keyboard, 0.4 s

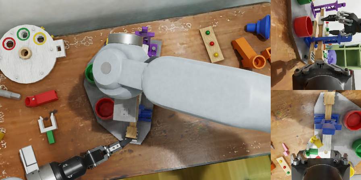R 16 793 218, 18 96 23, -98 15 14, 75. L -34 803 60, 86 25 45, 25 -97 6, 0. Camera 864, -2 97 23, 100 2 0

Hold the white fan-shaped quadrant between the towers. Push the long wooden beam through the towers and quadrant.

R> x40 L> r1 w5
